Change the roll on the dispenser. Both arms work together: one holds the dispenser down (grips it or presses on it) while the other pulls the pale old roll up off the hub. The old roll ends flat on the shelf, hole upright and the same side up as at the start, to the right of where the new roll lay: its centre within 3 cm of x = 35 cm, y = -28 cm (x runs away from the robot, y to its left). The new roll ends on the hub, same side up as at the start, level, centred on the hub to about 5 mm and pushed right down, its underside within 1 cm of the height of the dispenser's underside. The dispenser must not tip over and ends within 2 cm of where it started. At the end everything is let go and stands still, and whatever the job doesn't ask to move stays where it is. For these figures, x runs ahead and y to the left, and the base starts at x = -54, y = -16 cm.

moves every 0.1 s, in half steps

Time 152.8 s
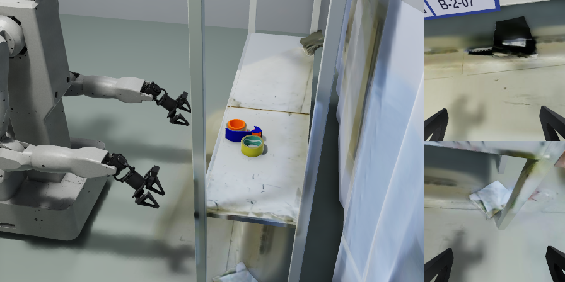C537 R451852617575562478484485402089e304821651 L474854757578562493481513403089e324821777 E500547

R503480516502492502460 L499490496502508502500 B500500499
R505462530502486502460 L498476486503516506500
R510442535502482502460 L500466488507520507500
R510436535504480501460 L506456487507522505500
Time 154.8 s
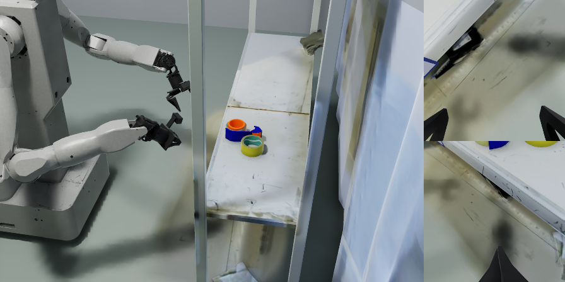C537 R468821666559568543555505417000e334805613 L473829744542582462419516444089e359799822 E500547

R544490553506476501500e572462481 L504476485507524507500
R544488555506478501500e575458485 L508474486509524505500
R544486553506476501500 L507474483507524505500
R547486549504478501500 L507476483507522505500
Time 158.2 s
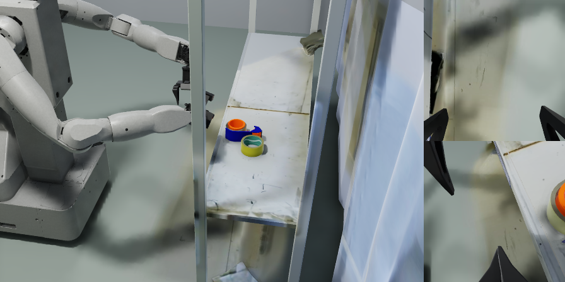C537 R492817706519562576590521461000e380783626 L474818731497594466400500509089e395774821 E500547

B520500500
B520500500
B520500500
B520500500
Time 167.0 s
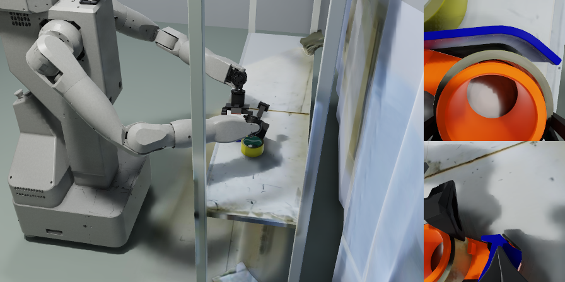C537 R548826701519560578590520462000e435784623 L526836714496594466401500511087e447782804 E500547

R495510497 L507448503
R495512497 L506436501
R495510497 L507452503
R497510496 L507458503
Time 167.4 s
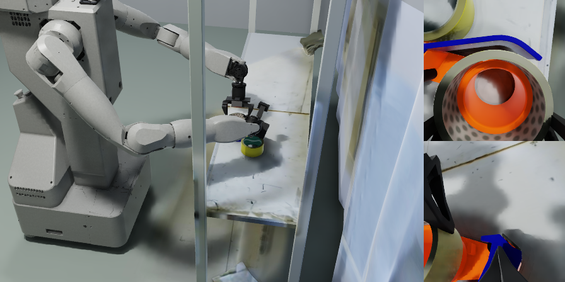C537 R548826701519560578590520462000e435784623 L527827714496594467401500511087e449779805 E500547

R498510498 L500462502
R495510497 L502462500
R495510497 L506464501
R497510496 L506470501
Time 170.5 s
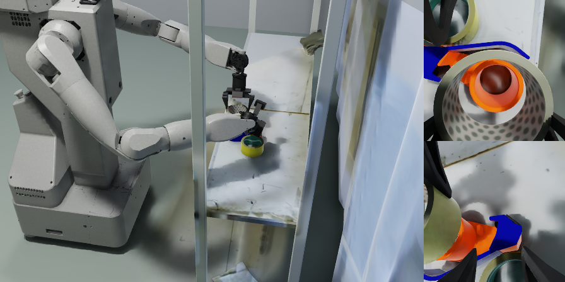C537 R543820694520564574589520459043e431784615 L527816714496594467401500511087e451775807 E500547

R465454453503510493540
R449464450503510493532
R446474445503512493515
R446472445503514493505
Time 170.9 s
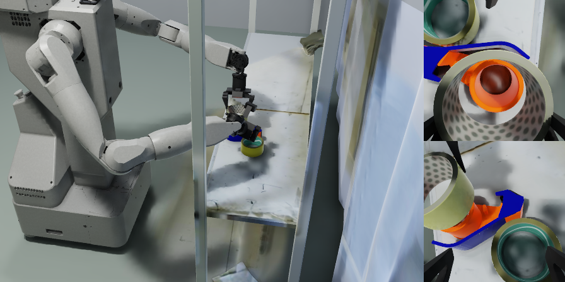C537 R533817683529564571585517450089e418789603 L527816714496594467401500511087e451775807 E500547

R448468446503512491500 Le503490506
R447468450503512491500 L500500486e508494497
R447468450501512494500 L502496475
R445470451501512494500 L498500466500498500490
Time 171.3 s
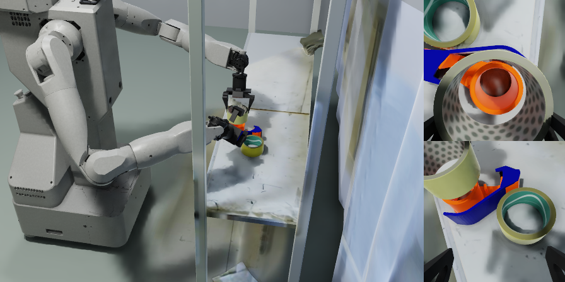C537 R522815673539564566580513441089e403793594 L527815712496594466400499510087e452774806 E500547

R445472453503512491500 L497504446498496500490
R445472453503514491500e426492446 L497504434
R441476453501514494500e428486446 L494506428500498500490
R442474449499512494500 L493504424500496500490
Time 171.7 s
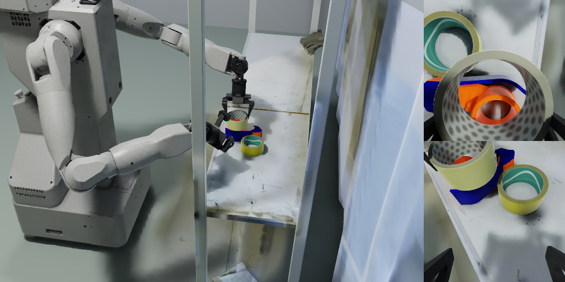C537 R511814664548564561573510433089e387794586 L526816700497594466400499507087e455777798 E500547

R446470448499514492500 L497502423
R443476455501514494500 L496502421500496498490
R462480480503506495500 L497500450
R462482478501506496500e457474463 L495502450500498500490
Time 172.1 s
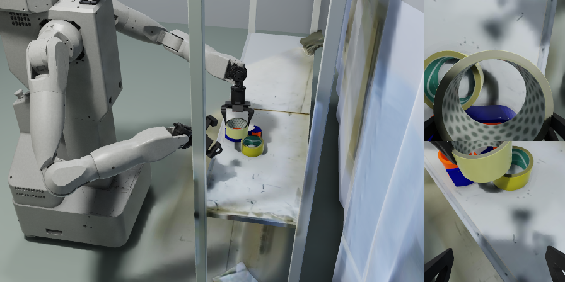C537 R501815655554564554566507426089e373793580 L525816687498594465400500505087e458779788 E500547

R460470466501512492500e448466456 L496504440500496500490
R447466453498514490500 L498504429e506518434
R466480469499508496500 L493502448e501518449
R462486482502506498500 L490502441498498502490
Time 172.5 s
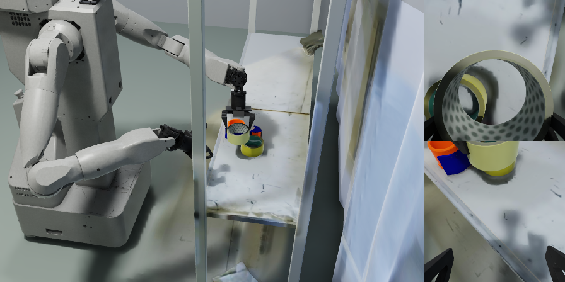C537 R493814647560564547560502420089e363789575 L526815678500594465400501502087e459781780 E500547

R461474476503510493500e452464468 L491508435
R453470466501514492500e440452460 L493510428502496502490
R458482467497510496500 L494504420502496498490
R469480477499508494500 L491498414500496498490e473544393
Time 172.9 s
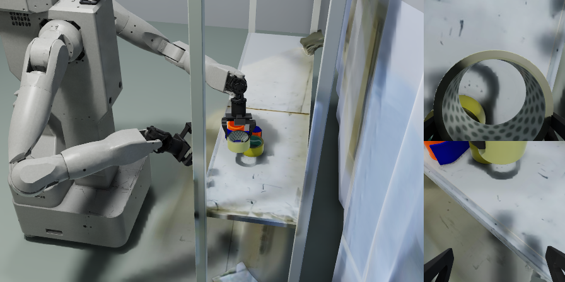C537 R484814641566564540552500415089e352782569 L527815665502594467400501498087e459783766 E500547

R476476490503506493500 L486502411
R491474495503502495500e490472479 L474520409499498504490
R500478502e506472479 L479522414501496504490e461530395
R513468502503498493500 L483516416
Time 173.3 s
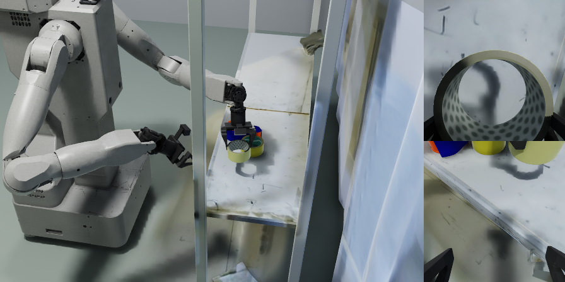C537 R479816640566565539550500414089e348779567 L525817650502594467400501494087e453790747 E500547

R520462498503500491500 L479538431498500502490
R514470501505500493500 L490554455e464522446
R513470504505498495500 L493562475500498502490e462524456
R509478503e512482486 L490552488
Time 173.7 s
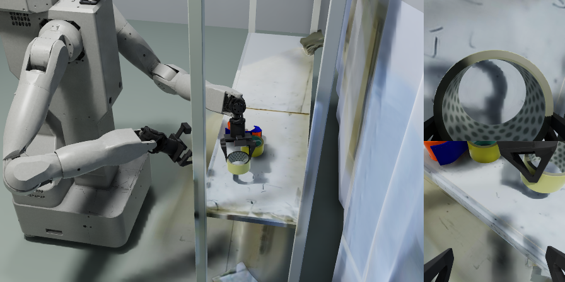C537 R481813639567563539550500413089e349778566 L525825642502594466400500492087e448792736 E500547

R504486501e510480486 L486542490
R502492500 L493534495
L499530496
L495530497
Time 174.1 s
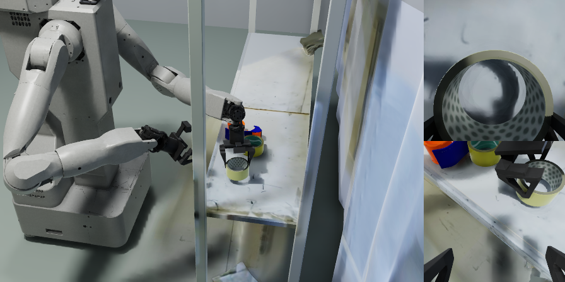C537 R481811639568562539551500414089e350776564 L524831642502594467400500492087e446794735 E500547

L493524495e479512483
Re506486491 L491518496e479512483
Re506484489 L491518494
R501496496 L491520494
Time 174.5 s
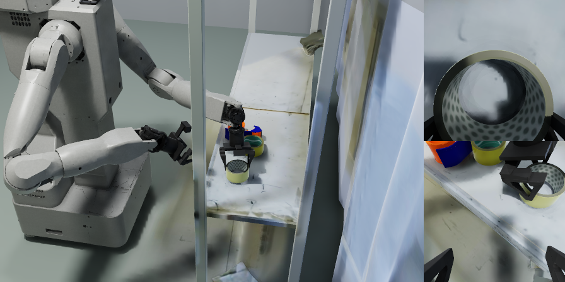C537 R481812641567562541551501414089e351775564 L524834643502594467400500492087e443795733 E500547

R505496493 L493520495
L493520495
L493516495
L493510495
